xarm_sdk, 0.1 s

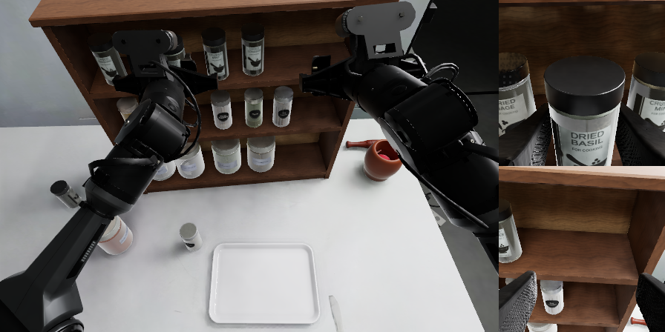R 398 -167 496, 94 3 -34, 5 -100 3, 73. L 474 106 460, 98 -6 -17, -6 -100 0, 43. Camera 9 -3 778, 58 -2 -81, -6 -100 -2
right.set_servo_cartesian([398.4, -166.9, 496.4, 174.8, -69.9, 7.5])
right.set_gripper_position(625)
left.set_servo_cartesian([474.0, 106.4, 460.4, -179.5, -80.2, -4.0])
left.set_gripper_position(365)

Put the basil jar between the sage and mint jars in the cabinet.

right.set_servo_cartesian([399.1, -138.4, 467.6, 177.1, -67.6, 12.8])
right.set_gripper_position(628)
left.set_servo_cartesian([501.2, 105.2, 456.3, -178.4, -79.5, -5.0])
left.set_gripper_position(0)
